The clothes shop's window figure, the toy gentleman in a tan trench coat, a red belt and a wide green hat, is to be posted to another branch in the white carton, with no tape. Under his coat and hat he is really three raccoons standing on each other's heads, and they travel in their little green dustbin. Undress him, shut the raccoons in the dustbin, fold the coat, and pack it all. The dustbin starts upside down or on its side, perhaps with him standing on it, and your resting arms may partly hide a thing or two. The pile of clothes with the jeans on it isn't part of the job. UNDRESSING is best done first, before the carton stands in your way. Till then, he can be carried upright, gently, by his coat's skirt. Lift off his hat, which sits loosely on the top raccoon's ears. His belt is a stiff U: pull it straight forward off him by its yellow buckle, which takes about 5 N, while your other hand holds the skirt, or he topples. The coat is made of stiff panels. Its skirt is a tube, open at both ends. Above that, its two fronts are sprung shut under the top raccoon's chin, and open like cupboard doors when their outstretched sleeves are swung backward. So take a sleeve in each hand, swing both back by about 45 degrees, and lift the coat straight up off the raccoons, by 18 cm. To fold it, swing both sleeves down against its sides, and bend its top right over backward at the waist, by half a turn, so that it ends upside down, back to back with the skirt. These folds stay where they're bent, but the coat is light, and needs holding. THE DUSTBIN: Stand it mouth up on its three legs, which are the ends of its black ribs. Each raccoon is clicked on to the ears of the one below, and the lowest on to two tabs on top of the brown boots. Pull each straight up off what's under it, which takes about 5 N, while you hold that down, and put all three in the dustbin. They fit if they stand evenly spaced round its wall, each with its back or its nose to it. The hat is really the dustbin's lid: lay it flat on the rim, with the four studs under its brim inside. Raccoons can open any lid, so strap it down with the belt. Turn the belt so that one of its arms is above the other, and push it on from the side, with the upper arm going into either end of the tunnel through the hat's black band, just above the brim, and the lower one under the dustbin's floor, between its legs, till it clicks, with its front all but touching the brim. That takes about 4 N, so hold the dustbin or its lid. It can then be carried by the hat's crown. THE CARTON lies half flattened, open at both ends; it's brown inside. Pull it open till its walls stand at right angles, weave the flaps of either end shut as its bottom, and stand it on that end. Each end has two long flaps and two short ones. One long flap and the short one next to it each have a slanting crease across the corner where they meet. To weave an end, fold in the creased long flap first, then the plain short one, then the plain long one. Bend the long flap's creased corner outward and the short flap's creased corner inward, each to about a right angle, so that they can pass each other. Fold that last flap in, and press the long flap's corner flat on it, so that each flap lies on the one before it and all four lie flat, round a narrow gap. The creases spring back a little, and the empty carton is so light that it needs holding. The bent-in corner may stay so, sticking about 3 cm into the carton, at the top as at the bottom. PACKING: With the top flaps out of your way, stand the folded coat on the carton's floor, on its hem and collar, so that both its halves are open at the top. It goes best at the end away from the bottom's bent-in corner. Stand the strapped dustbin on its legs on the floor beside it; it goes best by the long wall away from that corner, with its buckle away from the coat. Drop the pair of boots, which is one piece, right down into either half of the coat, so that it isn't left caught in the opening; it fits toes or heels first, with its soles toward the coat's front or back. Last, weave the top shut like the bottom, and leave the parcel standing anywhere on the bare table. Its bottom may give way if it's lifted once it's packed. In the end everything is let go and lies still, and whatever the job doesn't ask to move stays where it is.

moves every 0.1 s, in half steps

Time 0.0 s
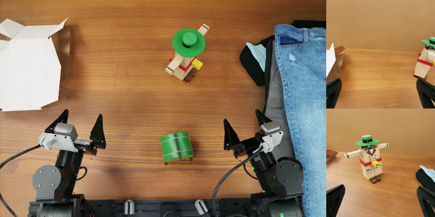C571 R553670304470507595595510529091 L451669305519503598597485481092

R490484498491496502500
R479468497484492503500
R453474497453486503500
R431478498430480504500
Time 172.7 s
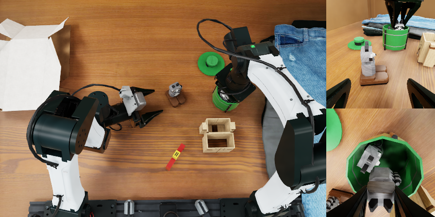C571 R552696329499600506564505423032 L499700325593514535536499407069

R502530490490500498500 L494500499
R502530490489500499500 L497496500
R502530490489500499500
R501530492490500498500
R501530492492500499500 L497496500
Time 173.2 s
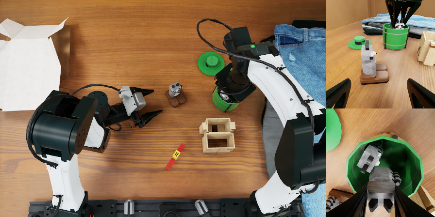C571 R552696329499600506564505423032 L499700325592514535536499407069

R501530492490500498500 L497496500
R501530489489500499500 L497496500
R501530492490500498500 L498496501
R502528493492500499500 L498496501
R501530492490500498500 L498496501
R498510504497500500500 L498496501
R495492519503502500500 L498496501
R494478521504504502500 L498496501
R495466522507506502500 L500496500
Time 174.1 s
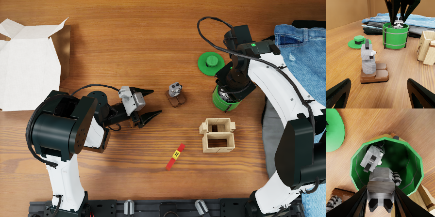C571 R552695330499600506563506423032 L499700325593514535536500407069

R496470517505506503500 L500496500
R496472514504506502500 L500494500
R496476514504506502500 L500496500
R494478515507504502500 L500494500
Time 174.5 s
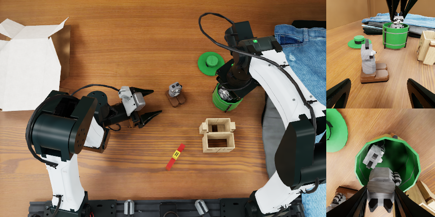C571 R552692330499600506561505421032 L499700324593514535536499407069

R498506501497502500500 L500494500
R501530486489502499500 L500494500
R499530490492502499500 L500494500
R499530496493502498500 L500494500
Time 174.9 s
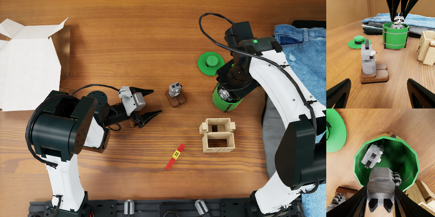C571 R552692330499600506560505420032 L499700325593514535536500407069

R499534496493500498500 L500496500
R499538496494500499500
R499544496493500498500
R501546494492500499500
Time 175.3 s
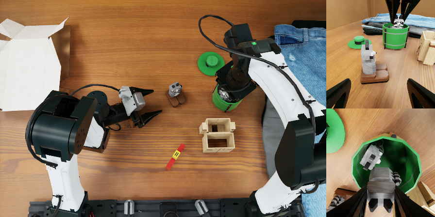C571 R552694330499600506560506420032 L499700325593514535536500407069

R500542497492500499500
R501542494492500499500
R501538489489500499500
R501534486487500497500
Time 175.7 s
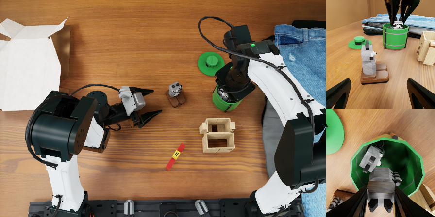C571 R552695330499600506560506420032 L499700325593514535536500407069

R503532487487500497500
R501532489489500499500
R499532490490500498500
R499532490490500498500
R501532489489500499500
R501530489489500499500
R502530490490500498500
R501530492490500498500
R502530490490500498500
R502530490490500498500
R501530492490500498500
R502530490490500498500
R501530492490500498500
R501526494492500499500
R500520497494500499500
R502516496497500500500
R502512496500500500500
R504514492
R505512493
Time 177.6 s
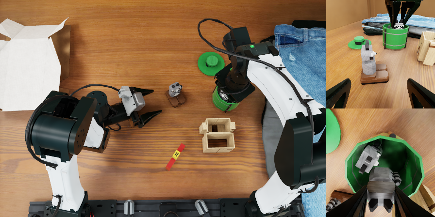C571 R552697329499600505560505420032 L499700325593514535536500407069

R505508496
R503506497
R504516492494500499500
R503526487489500499500
R503526487490500498500
R502524490492500499500
R502524490492500499500
R502524490492500499500
R502524490492500499500
R502524490492500499500
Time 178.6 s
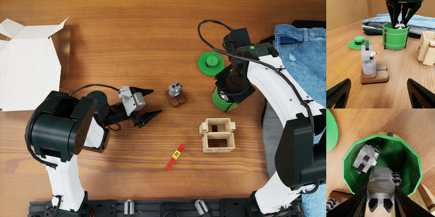C571 R552697329499600505560504420032 L499700325593514535536500407069

R502522493492500499500
R501518494494500499500
R500512497
R500506497
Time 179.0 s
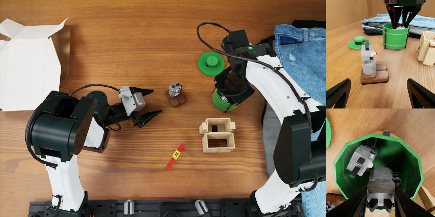C571 R552699328500600502560502420032 L499700325593514535536500407069

R500506497
R500504497
R500504497
R500504500
R500504500
R500504500
hold
hold
R500504500
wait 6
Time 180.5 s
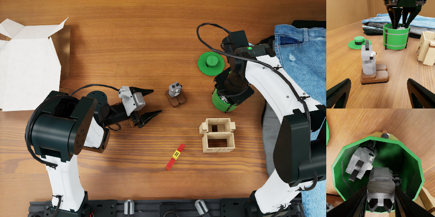C571 R552700327500600502560501420032 L499700325593514535536500407069

R500500500500500500514
R499500498500500500505
hold
hold
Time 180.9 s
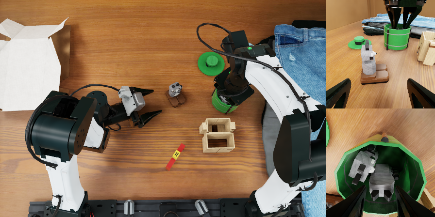C571 R552700328500600502560501420037 L499700325593514535536500407069

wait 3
R498490507503500500500
R497482515506500501500
R499458524513500503500
R501434533518500503500
R507420533518500503500
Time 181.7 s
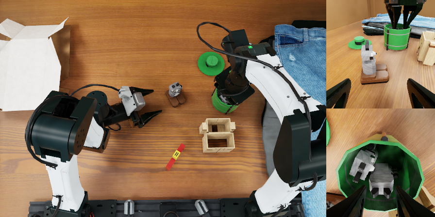C571 R552698328500600501560501420037 L499700325593514535536500407069

R511410532518500503500
R509398526517498502500
R506388523518496503500
R474400525515474503505
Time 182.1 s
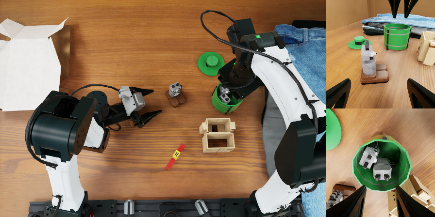C571 R553688328500600501561501421038 L499700325593514535536500407069

R448414525511454501505
R413438531511422501506
R386462532508396501500
R379484530506380498500
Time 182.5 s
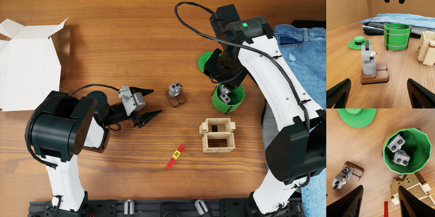C571 R540680332499600503585502448045 L499700325593514535536500407069

R379486530506372498500
R387492530507374499500
R394496529507380499500
R404508528507392499500
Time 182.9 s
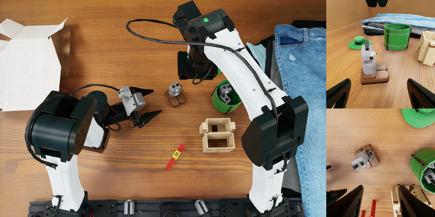C571 R524681335499600503600501499045 L499700325593514535536500407069

R411514530510402499500
R434510521508422501500
R452504514506440501500
R478502505503464500500
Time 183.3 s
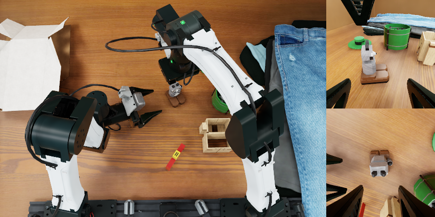C571 R513686337500600502592500540045 L499700325593514535536500407069

R493508495497482497500
R499506493496492498500
R496506495499494498500
R496504495
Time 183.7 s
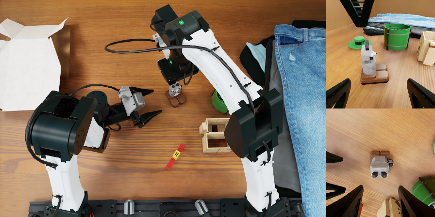C571 R513686337500600502590499544045 L499700325593514535536500407069

R496504495
R497502497
R496502498
R496502498
R495502497
R496502498
R496502498
R495502497
R496502498
R496502498
R493500501504496502500
R490496503507496505500
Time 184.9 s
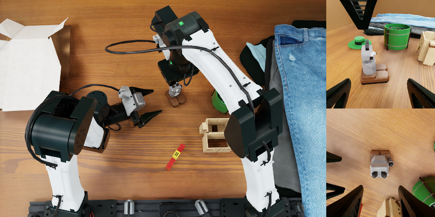C571 R513688336500600501589499545045 L499700325593514535536500407069

R491516502507496505500
R490530501507498505500
R493538495504498502500
R493534495501498502500
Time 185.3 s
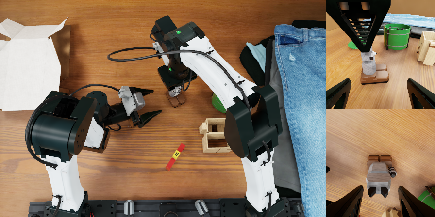C571 R513697336500600501589499545045 L499700325593514535536500407069

R493522498
R492516499501498502500
R496508495
R496502493499498498500
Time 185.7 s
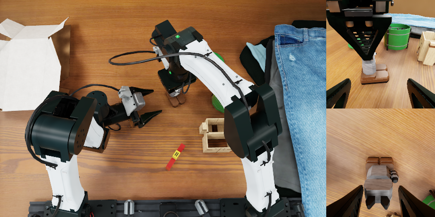C571 R513701336500600501589499545045 L499700325593514535536500407069

R495498494
R493494498
R493494501
R493494501
R493494501
R493494501
R493494501
R493494501
R494494502
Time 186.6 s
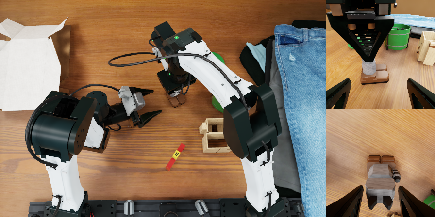C571 R513701335501600500589499546045 L499699325593514535536500407069

R495494504
R497494505
R498494507
R498494507
R498494507503500503494
R497494505503500503494
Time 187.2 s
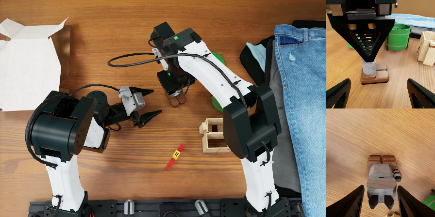C571 R513701335501600500589499546041 L499699325593514535536500407069

R497494505501500502488
R498494504501500502488
R498494507503500503488
R498494507503500503488
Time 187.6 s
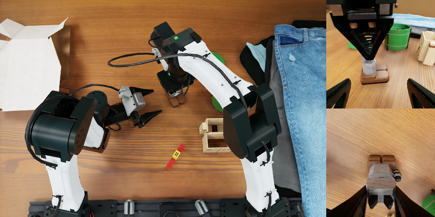C571 R513701335501600500589499546032 L499699325593514535536500407069

R497494505501500502494
R497494505501500502494
R498494507503500503494
R498494507503500503504
R491478518507500505500
R485460526512500508500
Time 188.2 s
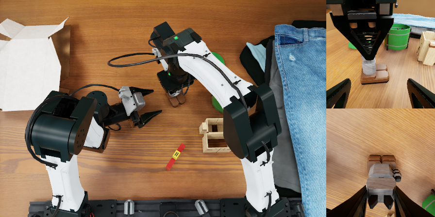C571 R513700335501600500589499546032 L499699325593514535536500407069

R486436527515502508500
R488416523516502510500
R497416518513524510500
R503416516512546511500
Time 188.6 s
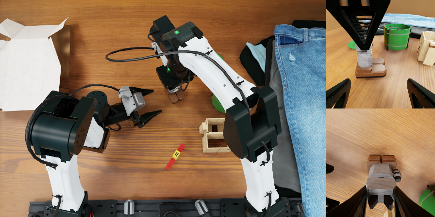C571 R512695336500600501591499542032 L499699325593514535536500407069

R514434507508582509500
R522452498504610507500
R522452498506630508500
R526448499508640509500
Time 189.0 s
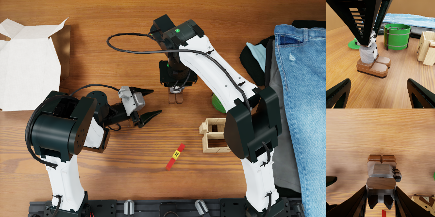C571 R513693334501600499600499495032 L499699325593514535536500407069

R526446499508646509500
R524446498508648509500
R523448496508644509500
R522450495508642509500
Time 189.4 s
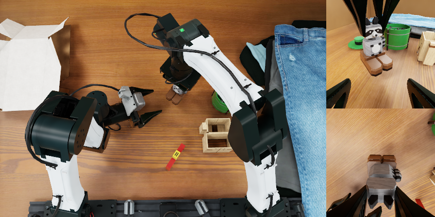C571 R515691333501600499575499433032 L499699325593514535536500407069

R520454496508616509500
R518456500506592508500
R507472496504558505500
R496486493503530503500
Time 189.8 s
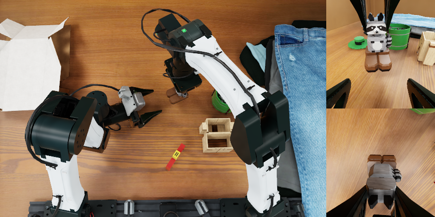C571 R516689332501600499542499409032 L499699325593514535536500407069

R495486497504516502500
R499484498504508502500
R499484498504506502500
R500484500504504502500
